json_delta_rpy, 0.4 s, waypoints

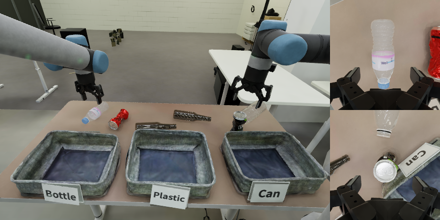R 532 -343 192, 0 1 -100, -67 -74 -1, 85. L 663 356 107, 0 0 -100, -38 -93 0, 85. Camera -59 9 552, 83 -2 -56, -1 -100 2

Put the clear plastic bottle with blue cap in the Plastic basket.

{"right": {"position": {"x": 0.0, "y": 0.1, "z": -0.3}}, "left": {"position": {"x": 5.4, "y": 0.8, "z": -6.3}, "rotation": {"roll": 0.0, "pitch": 0.3, "yaw": 0.5}}}
